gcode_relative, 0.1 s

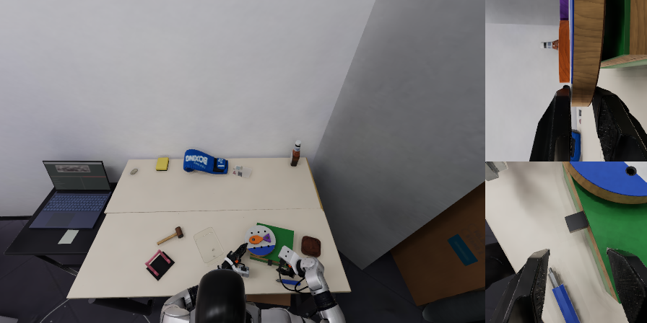R 215 -211 96, 30 56 -77, 84 -55 -6, 46. L 305 -68 74, 73 -68 -4, -5 1 -100, 16. Camera -62 -44 1023, 69 -2 -73, -3 -100 0

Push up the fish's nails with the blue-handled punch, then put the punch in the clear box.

T1 G91 G1 X-12.0 Y-4.3 Z-5.1 A0.3 B0.0 C2.9 S34.4
T2 G91 G1 X-7.2 Y6.4 Z7.4 A-1.3 B0.5 C0.1 S0.0
